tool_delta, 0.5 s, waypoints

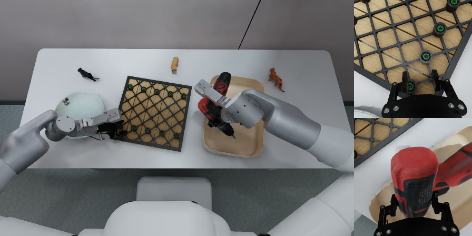R 160 748 258, -9 96 27, 67 -15 73, 58. L -225 852 245, 58 78 26, 36 4 -93, 41. Camera 909, 1 95 32, 100 -1 0

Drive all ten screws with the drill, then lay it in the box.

R428535575482461499459 L489483487490481507501
